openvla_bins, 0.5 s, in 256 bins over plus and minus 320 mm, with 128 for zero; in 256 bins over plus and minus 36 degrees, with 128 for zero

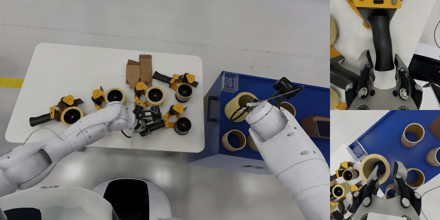R 379 -12 709, 39 -20 90, 69 71 -14, 36. L -81 94 914, 45 29 84, 25 87 -44, 54. Camera 934, 8 -34 -94

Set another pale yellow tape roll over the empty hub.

127 133 139 127 128 128 79 128 128 128 128 128 128 29
